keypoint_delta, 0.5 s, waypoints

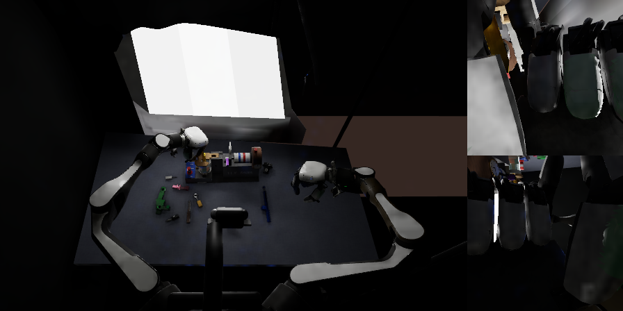R 270 963 482, -49 71 -51, 72 0 -69, 23, tips 29 98 70, 32 50 73, 19 75 5, 35 73 -7, 50 72 -24. L -145 1006 685, 38 87 -31, 64 0 77, 12, tips 39 -96 65, 37 -57 67, 19 -76 8, 34 -73 -5, 46 -74 -24. Camera 1137, 1 82 57, 100 -2 0

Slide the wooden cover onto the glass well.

R500500500496500504504500496t500499500i500501500 L508500501492500490507500509t500500500i500500500m500500500
